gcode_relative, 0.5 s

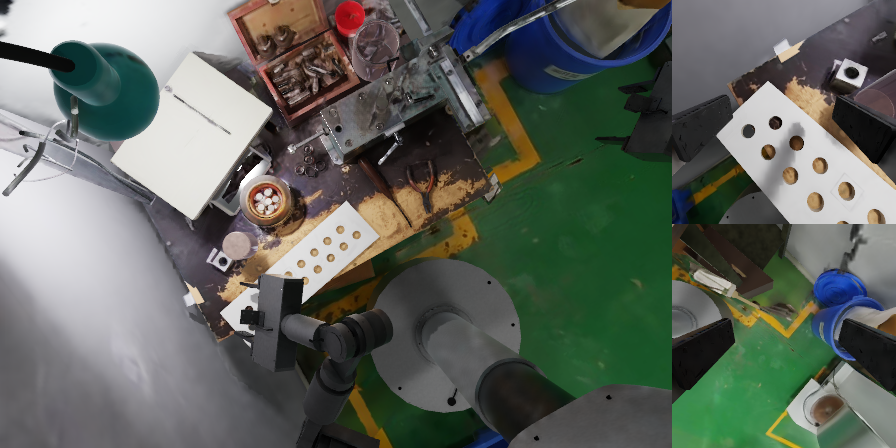R 400 -431 142, 25 2 -97, 62 -77 14, 94. L 424 395 62, 35 52 -78, 82 -57 -1, 94. Camera 454 157 1025, 3 -1 -100, -49 -87 0

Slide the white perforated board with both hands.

T1 G91 G1 X11.4 Y35.0 Z-10.5 A1.4 B-0.7 C0.6 S94.0
T2 G91 G1 X-0.4 Y0.8 Z-0.6
